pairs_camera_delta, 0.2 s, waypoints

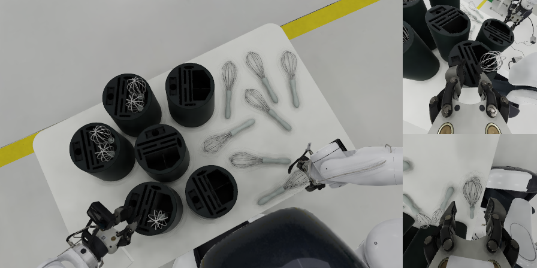R 336 132 1145, 1 20 98, 52 83 -18, 68. L -181 219 963, 62 -52 58, 77 54 -35, 21. Camera 1227, 0 -21 -98

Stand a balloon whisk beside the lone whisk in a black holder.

R: position x=+11 y=+1 z=+18 rotation rx=-2.3 ry=-3.7 rz=+0.7 grip=+1 | L: position x=+0 y=+3 z=+3 rotation rx=-0.6 ry=-0.2 rz=+0.1 grip=+1
